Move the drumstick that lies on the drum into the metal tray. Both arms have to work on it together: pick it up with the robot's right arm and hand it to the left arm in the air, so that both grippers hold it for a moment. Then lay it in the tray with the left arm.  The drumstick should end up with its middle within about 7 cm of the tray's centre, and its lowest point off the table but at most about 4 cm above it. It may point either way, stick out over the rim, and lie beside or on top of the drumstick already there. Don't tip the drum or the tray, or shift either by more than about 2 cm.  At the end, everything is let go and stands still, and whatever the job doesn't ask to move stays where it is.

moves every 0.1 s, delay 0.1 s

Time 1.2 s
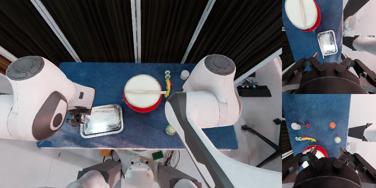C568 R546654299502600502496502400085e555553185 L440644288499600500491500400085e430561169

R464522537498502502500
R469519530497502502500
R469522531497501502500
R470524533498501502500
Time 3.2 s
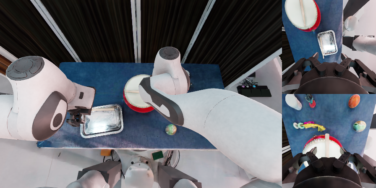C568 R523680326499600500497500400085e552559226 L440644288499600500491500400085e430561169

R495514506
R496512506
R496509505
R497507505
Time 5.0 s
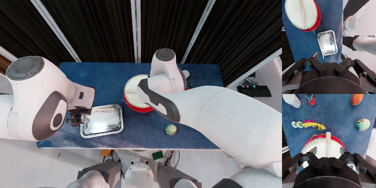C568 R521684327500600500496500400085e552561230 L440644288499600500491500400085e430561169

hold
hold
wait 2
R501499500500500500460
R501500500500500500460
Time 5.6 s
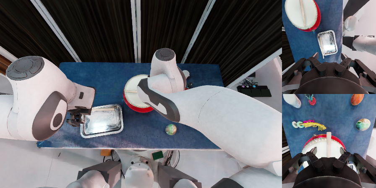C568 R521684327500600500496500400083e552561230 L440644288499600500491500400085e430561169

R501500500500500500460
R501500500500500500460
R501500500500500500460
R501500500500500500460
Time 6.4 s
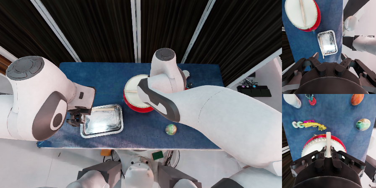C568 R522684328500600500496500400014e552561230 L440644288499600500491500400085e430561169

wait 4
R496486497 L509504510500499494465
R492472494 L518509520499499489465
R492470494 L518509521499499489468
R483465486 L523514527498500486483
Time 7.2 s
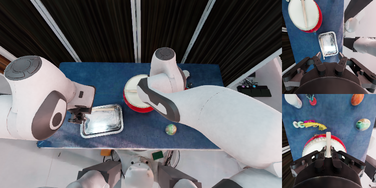C568 R521681328500600501497501400014e551560229 L443644290504600502492502400051e430560171

R474464479 L527517532497500484500
R466465473 L532518537497500481500
R472473476 L524515530496500486500
R470478474 L524517531496500485500
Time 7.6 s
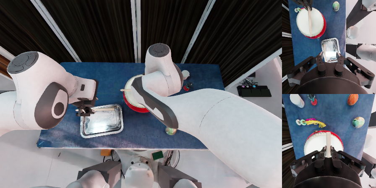C568 R513673325501600501497502400014e550558224 L450648297519598501494502400050e428557180

R469482471 L526517532497500484500
R464484467 L530519535498500482500
R471487471498501502490 L522516528498500486500
R471489470498501502490 L524521528498500486500
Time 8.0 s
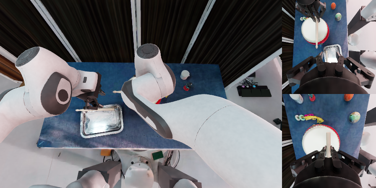C568 R504669320502600502497502400014e549557220 L457651304533594499495501400050e428554191

R474490471498502502490 L526523527498500484500
R476492470498502502490 L528525527499500483500
R482493473498502502490 L521522523499500487500
R489494478498502502490 L516523517499500493495
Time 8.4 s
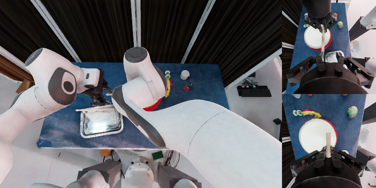C568 R496668316502600502497502400014e548557219 L464657309547588498496500400050e428553200

R496494482498502502490 L514522512499500496495
R500494485498502502490 L514520509
R501495485498501502490 L513518507
R501495485498501502490 L511517506
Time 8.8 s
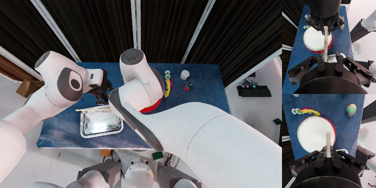C568 R495668315502600502497502400014e547557218 L467662311549587498496499400045e429552206

R501495485498501502490 L509516505
R501495486498501502490 L508516504
R501495486498501502490 L508516504
R501495487 L508516503
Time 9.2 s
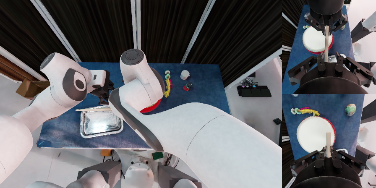C568 R495668314501600502496502400014e547556218 L469664312549587497496499400045e430552209

R501495489 L508515502
R500496490 L506513502
R501497492 L505511501
R501498494 L504509501
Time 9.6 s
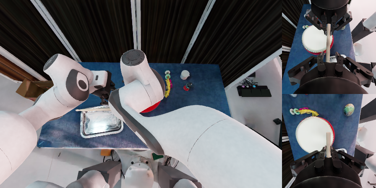C568 R495667313501600501496501400014e548556216 L470666312549587497496499400045e430552210

R501498495 L504508501
R501498495 L504508501
R500498495 L504508501
R500498495 L503508501
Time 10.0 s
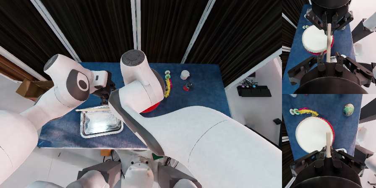C568 R495667312501600501496501400014e548556216 L470666312550587498496500400045e431552211

R501498495 L502506500
R501498495 L501503500
R501498495
R501498495
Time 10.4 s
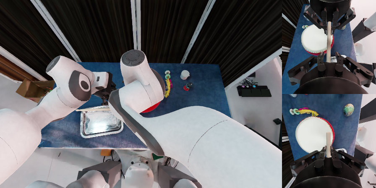C568 R495667312501600501496501400014e548556216 L470668312550587497496499400045e431553212

R501498496
R501498496
R501499498
hold
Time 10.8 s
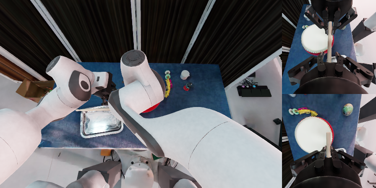C568 R495667311500600501495501400014e548556215 L470668312550586498496499400045e431553212

hold
hold
L500499500500500500460
L500499500500500500460
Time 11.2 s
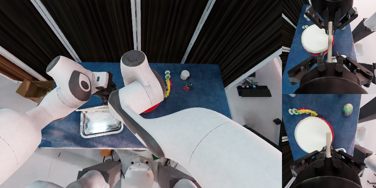C568 R495667311500600501495501400014e548556215 L471668312550586498496500400043e431553212

L500499500500500500460
L500499500500500500473
L500499500500500500484
L500499500500500500484
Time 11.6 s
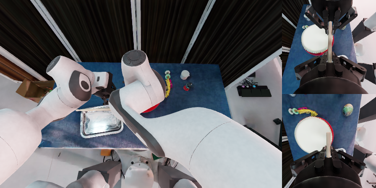C568 R495667311500600500496500400014e548556215 L471668312550586498496500400016e431553212

L500499500500500500484
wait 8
R500499500500500500526
R500499500500500500526
R500499500500500500526
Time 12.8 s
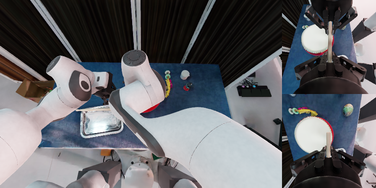C568 R495667311500600500497500400030e548556215 L471668312550586498496500400016e431553212

R500500500500501500516
hold
hold
hold
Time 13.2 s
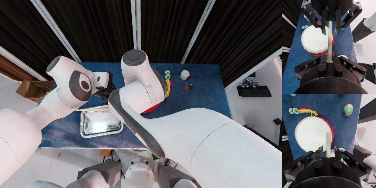C568 R495667311500600500497500400040e548555215 L471668312550586498496500400016e431553212

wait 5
R503489501500501500540 L488504493500502500490
R506477500500501500540 L476508487500504500490
R514470499500501500540 L464513480500506500490
R521465499500500500531 L456517473499507500490
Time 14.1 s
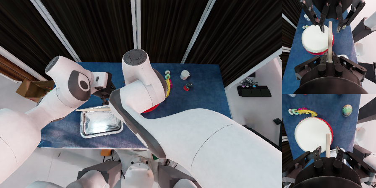C568 R497664311500600500495500400066e549555213 L467669312551586498494501400016e431553212

R526465499500499500519 L452519469499508501490
R520475500500498500507 L465514473499506501490
R524482500 L468513473500507501490
R527487498 L468514472500507500490
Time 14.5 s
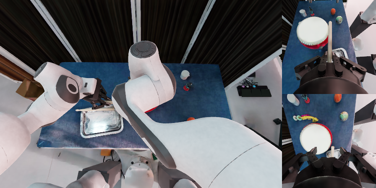C568 R503655310500600500494500400085e550554207 L456674307550586495490500401016e429553211

R533489497 L463517469499508500490
R527492496 L470514473499507500490
R524493496 L469516473499507500490
R521494495 L468519473499508501490
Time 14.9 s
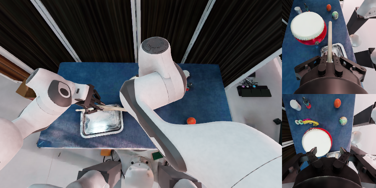C568 R511653310500600500494500400085e552553204 L447678302550586493485501401016e428553211

R522495495 L464524471499508501490
R517496496 L471520476499507501490
R512497497 L470525476498507500490
R506498497 L469530477498508501490
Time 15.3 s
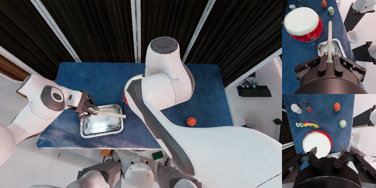C568 R516652309500600500494500400085e552553201 L439682297550586492480503402016e427553211

R503498498 L465536476497509501490
R502498498 L472532480496507502490
R501498499 L472537481496507502490
R501498499 L473541482497508502490
